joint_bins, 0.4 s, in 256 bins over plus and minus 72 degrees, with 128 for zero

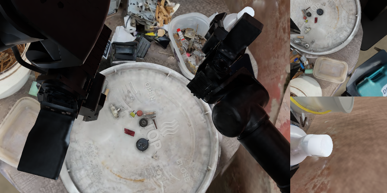R joints 12 -18 12 -107 -32 5 -74, 410 -393 200, 52 -80 -31, -84 -54 0, 63. L joints -111 27 -120 -108 -19 -49 -51, 330 65 317, -2 0 -100, 64 77 -1, 51. Camera 208 130 864, 16 -33 -93, -40 -88 24

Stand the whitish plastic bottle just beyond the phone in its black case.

122 125 113 144 122 123 132 54 128 128 128 128 128 128 128 125
